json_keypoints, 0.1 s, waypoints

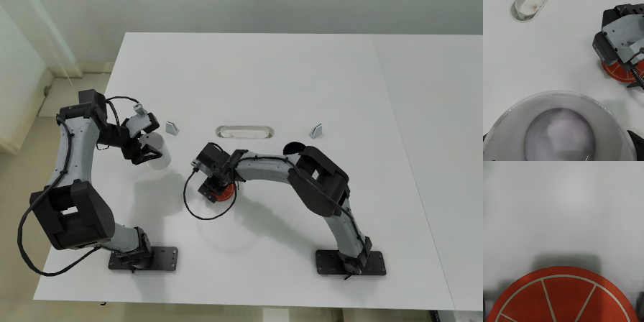R 252 114 14, 21 35 -92, 86 -51 0, 98. L 289 282 199, 30 -56 -77, -87 -49 2, 80. Camera -165 7 899, 50 2 -87, 2 -100 0
{"right": {"points": [227.1, 72.4, 124.0, 201.2, 144.3, 14.3, 302.5, 83.5, 14.1]}, "left": {"points": [253.1, 349.4, 291.2, 245.1, 257.2, 199.8, 332.4, 306.4, 197.6]}}

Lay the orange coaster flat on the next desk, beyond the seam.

{"right": {"points": [218.5, 61.3, 121.6, 193.3, 127.4, 9.4, 289.1, 67.3, 9.5]}, "left": {"points": [253.4, 348.7, 291.2, 248.0, 258.4, 199.6, 329.3, 303.9, 197.4]}}
